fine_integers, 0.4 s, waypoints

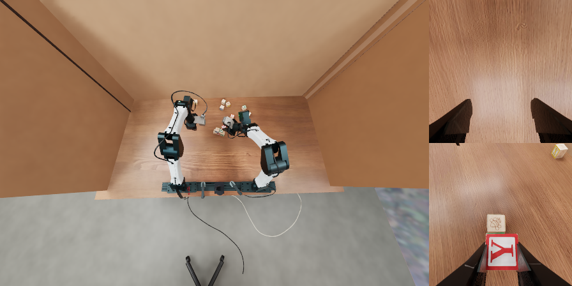R 407 -44 114, 28 70 -65, 94 -34 5, 29. L 428 169 103, -1 -20 -98, -100 6 0, 61. Camera 27 36 906, 32 -1 -95, -1 -100 1
40745,-4397,11388,-20359,-14649,-9755,2889,42806,16881,10281,20510,-21717,2045,6118

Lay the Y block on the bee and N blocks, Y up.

40592,-3474,10140,-20152,-14786,-9366,1635,42804,16864,10281,20506,-21718,2046,6206
